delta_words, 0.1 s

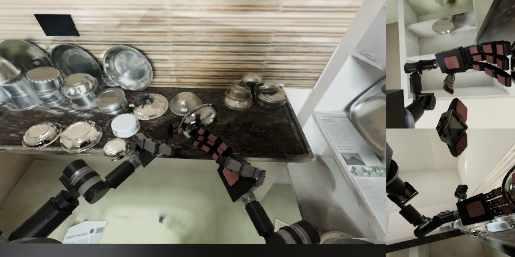R 55 501 322, -17 -85 50, -79 42 44, 117, tips -36 84 169, 58 209 226, 66 227 192, 66 254 167. L -31 517 366, 67 -74 7, -66 -63 -42, 117, tips -33 -92 164, 65 -217 210, 54 -242 183, 55 -260 151. Base. Camera 685, 0 75 66, 100 1 0

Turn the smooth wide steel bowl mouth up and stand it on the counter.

R right 4 away 1 tipnear 1 tipleft 3t500500500m500500500 L right 2 down 1 tipaway 0 close 1t500500500i500500500m500500500r501499500 B500500500
